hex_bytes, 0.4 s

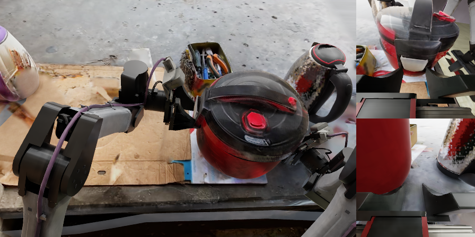R 379 693 428, -49 6 87, 87 5 49, 49. L 93 576 422, 100 4 -8, -8 -15 -99, 61. Camera 710, 6 81 58, 100 -7 0

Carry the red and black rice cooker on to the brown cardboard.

80C7FD76A81A81380AB647CF7FA77D7F27F4874000
